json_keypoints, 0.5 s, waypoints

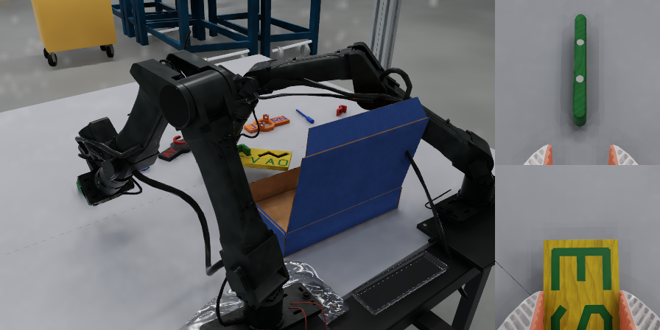R 482 102 58, 35 34 -87, 70 -72 0, 40. L 482 400 55, 73 10 -67, 13 -99 -2, 31. Camera -404 589 625, 71 -48 -51, -56 -83 0
{"right": {"points": [440.0, 61.2, 163.2, 460.9, 123.3, 58.4, 502.5, 80.4, 58.2]}, "left": {"points": [394.2, 387.5, 135.7, 485.5, 374.7, 54.8, 479.1, 425.0, 55.6]}}

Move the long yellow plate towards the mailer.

{"right": {"points": [440.5, 73.2, 154.1, 464.9, 132.3, 49.7, 499.9, 98.3, 50.1]}, "left": {"points": [394.0, 387.6, 135.7, 485.4, 374.4, 54.8, 478.9, 425.6, 55.6]}}
